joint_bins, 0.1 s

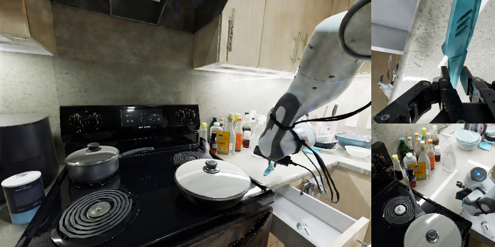R joints 28 38 -44 -124 11 173 55, 613 -239 21, 27 -44 -86, 93 37 10, 21. Camera 165 467 365, 89 -42 -20, -42 -91 2

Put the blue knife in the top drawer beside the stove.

133 125 123 120 128 131 128 0
